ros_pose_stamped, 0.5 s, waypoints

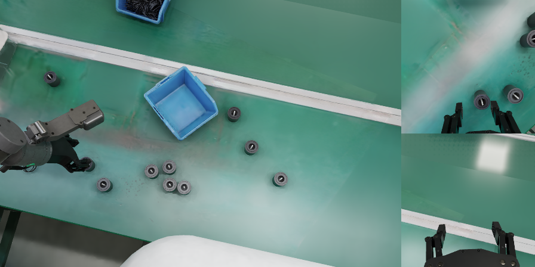R 460 -339 206, 77 19 -60, 26 -96 3, 72. L 242 338 77, 21 -19 -96, -67 -74 0, 45. Camera 126 45 903, 25 5 -97, 21 -98 0
right_pose: {position: {x: 0.4602, y: -0.3393, z: 0.2064}, orientation: {x: -0.887, y: -0.124, z: -0.443, w: 0.046}}
right_gripper: {position: 0.0724}
left_pose: {position: {x: 0.2416, y: 0.3379, z: 0.0775}, orientation: {x: 0.924, y: -0.354, z: 0.131, w: 0.051}}
left_gripper: {position: 0.0450}

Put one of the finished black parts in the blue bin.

left_pose: {position: {x: 0.2329, y: 0.3381, z: 0.0722}, orientation: {x: 0.924, y: -0.355, z: 0.131, w: 0.051}}
left_gripper: {position: 0.0442}
